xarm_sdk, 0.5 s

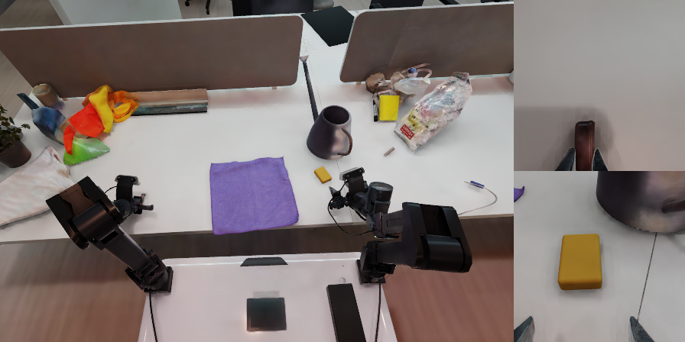R 279 -271 43, 81 32 -48, 36 -93 -2, 58. L 276 429 11, 68 -11 -72, -16 -99 0, 11. Camera -194 7 847, 57 0 -82, -3 -100 -3
right.set_servo_cartesian([279.1, -270.6, 43.3, -177.8, -61.0, 18.9])
right.set_gripper_position(556)
left.set_servo_cartesian([275.6, 428.7, 11.4, 179.7, -43.8, -9.0])
left.set_gripper_position(110)

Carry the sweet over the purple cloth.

right.set_servo_cartesian([284.6, -264.0, 57.4, -179.8, -64.4, 23.3])
right.set_gripper_position(560)
left.set_servo_cartesian([271.9, 429.7, 7.4, 180.0, -42.3, -8.5])
left.set_gripper_position(0)
